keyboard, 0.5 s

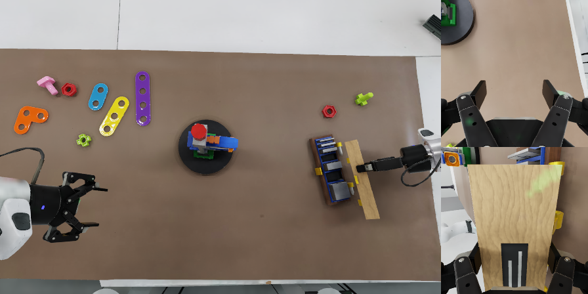R 443 675 41, -81 56 -16, 55 83 10, 75. L -284 562 -61, 43 90 -13, -15 -7 -99, 79. Camera 765, 2 99 16, 100 -2 0

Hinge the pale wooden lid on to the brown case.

R> a3 f10 s1 x41
